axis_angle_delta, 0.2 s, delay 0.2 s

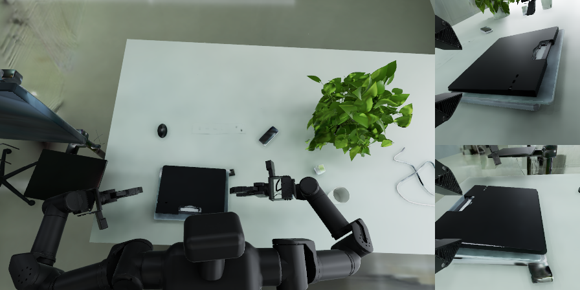R 291 -102 114, 3 86 -52, -2 -52 -86, 60. L 296 339 134, 30 -78 -54, 2 58 -82, 60. Camera 57 -14 1343, 36 -1 -93, 0 -100 1

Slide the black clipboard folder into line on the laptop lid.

right position: -0.1 -3.5 3.3; rotation: -1.00 -0.01 0.01 2.0; gripper: 6.0
left position: 0.0 0.0 0.0; gripper: 6.0
